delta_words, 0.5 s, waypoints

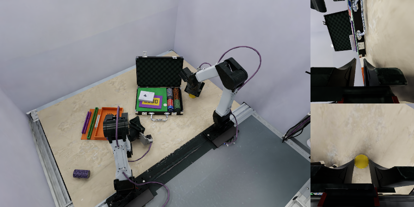R 265 962 848, 31 79 52, 86 -1 -51, 49. L -94 936 612, 52 24 82, -13 97 -20, 22. Camera 980, 1 78 62, 100 -1 0

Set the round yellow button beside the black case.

R right 0 tipaway 0 open 36 L up 1 tipaway 0 open 1
